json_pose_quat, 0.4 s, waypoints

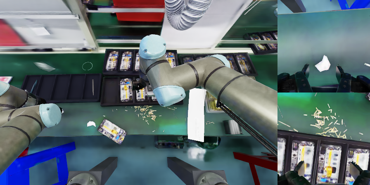R 469 -1 130, 0 0 -100, -16 99 0, 87. L 376 503 51, 0 0 -100, 12 99 0, 57. Camera 235 43 699, 36 -1 -93, 0 -100 0
{"right": {"position": [0.469, -0.001, 0.130], "rotation": [0.001, 0.080, -0.997, 0.001], "gripper": 0.087}, "left": {"position": [0.376, 0.503, 0.051], "rotation": [0.001, 0.058, 0.998, 0.000], "gripper": 0.057}}

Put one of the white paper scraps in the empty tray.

{"right": {"rotation": [0.001, 0.079, -0.997, 0.002]}, "left": {"position": [0.376, 0.504, 0.013], "gripper": 0.049}}
